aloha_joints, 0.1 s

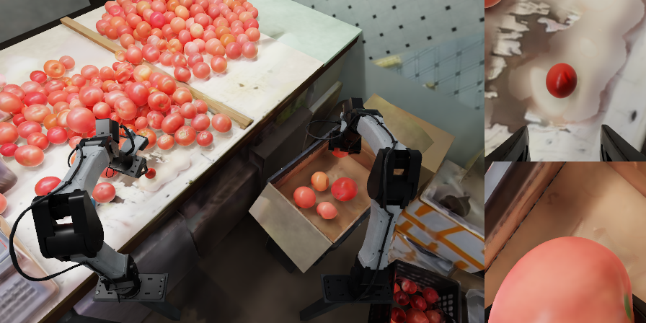R joints -1 125 105 -57 2 8, 478 -361 72, 23 -4 -97, -17 -99 0, 64. L joints 9 90 68 -48 12 27, 352 365 121, 37 -15 -92, -35 -94 1, 50. Camera -165 27 923, 57 -2 -82, 0 -100 2
[0.158, 1.566, 1.190, -0.841, 0.204, 0.474, 0.51, -0.020, 2.179, 1.836, -0.993, 0.036, 0.141, 0.65]

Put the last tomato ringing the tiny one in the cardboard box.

[0.150, 1.583, 1.171, -0.805, 0.196, 0.465, 0.50, -0.028, 2.190, 1.816, -0.960, 0.032, 0.135, 0.63]
